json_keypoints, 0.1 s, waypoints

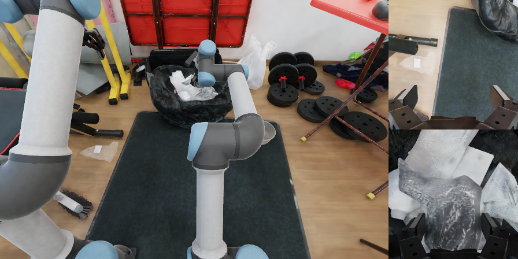R 879 -64 280, 41 14 -90, 78 -56 27, 64. L 548 315 603, 17 -2 -98, 7 -100 3, 85. Camera -55 -60 953, 64 1 -77, 2 -100 1
{"right": {"points": [829.1, -81.5, 387.9, 846.0, -40.7, 268.7, 911.5, -88.0, 291.4]}, "left": {"points": [527.3, 317.4, 721.3, 551.9, 262.9, 604.9, 544.4, 367.4, 601.5]}}

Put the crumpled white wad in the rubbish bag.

{"right": {"points": [889.4, -34.5, 354.2, 918.9, 1.1, 238.0, 978.1, -25.9, 266.4]}, "left": {"points": [526.5, 317.7, 722.0, 550.9, 263.4, 605.3, 544.0, 368.2, 602.4]}}
